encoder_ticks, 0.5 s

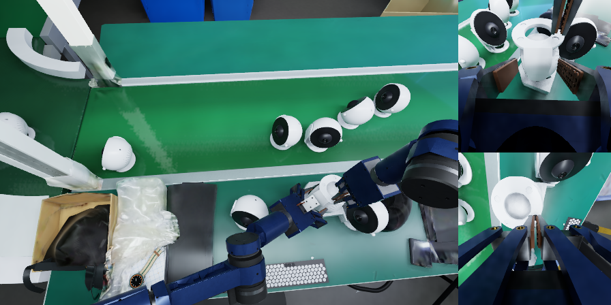R joints 0 44 -86 -78 -76 -53, 489 -302 173, -3 2 -100, -96 -27 3, 3. L joints 10 110 -40 -62 19 -31, 496 -258 129, 35 -70 -63, -89 -46 2, 59. Camera 367 1 780, 40 -2 -92, -3 -100 1
2048,2550,1068,1165,1181,1447,3,2164,3296,1592,1346,2265,1698,59

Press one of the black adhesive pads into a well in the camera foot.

2048,2550,1068,1165,1181,1447,1,2163,3319,1628,1308,2260,1736,60
